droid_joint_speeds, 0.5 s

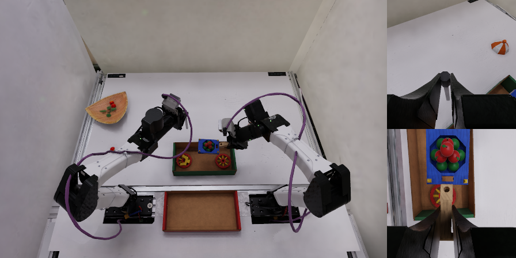R joints 23 74 59 -50 -40 -55, 215 -114 135, 4 72 -69, 100 -3 2, 14. L joints -35 71 41 21 1 -4, 334 66 207, 80 -58 -14, -58 -81 7, 15. Camera -181 18 937, 51 1 -86, 0 -100 -1

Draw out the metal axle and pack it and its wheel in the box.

[0.16, 0.05, -0.05, 0.12, 0.02, 0.07, 1.00, 0.46, 0.13, 0.11, 0.05, 0.45, 0.11, 1.00]
